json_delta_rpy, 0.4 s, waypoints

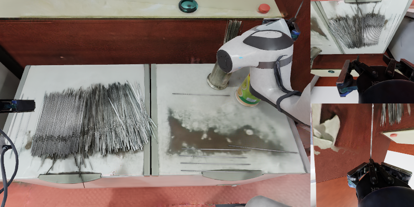R 627 -478 454, 57 -82 -10, 79 57 -23, 3. L 347 397 402, 48 -2 -88, 1 100 -2, 88. Camera 79 6 918, 46 -2 -89, -2 -100 1

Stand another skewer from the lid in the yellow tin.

{"right": {"position": {"x": -28.9, "y": -9.0, "z": -139.6}, "rotation": {"roll": -1.6, "pitch": -1.0, "yaw": -0.9}, "grip": 0.00}}
